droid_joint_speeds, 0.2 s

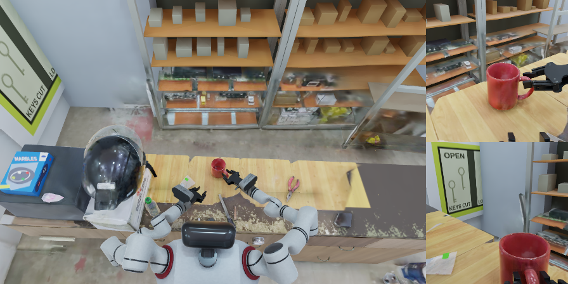R joints 38 82 -157 -69 -123 25 192, 492 -84 81, 67 68 -31, 71 -70 0, 29. L joints 171 100 -51 125 172 52 -209, 372 49 108, 69 -47 -56, -56 -83 0, 35. Camera -138 -9 1342, 55 0 -83, 2 -100 1

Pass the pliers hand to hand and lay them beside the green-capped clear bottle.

[-0.53, -0.40, 0.34, -0.78, 0.19, -0.34, -0.43, 0.52, 0.00, 0.00, 0.00, 0.00, 0.00, 0.00, 0.00, 0.45]
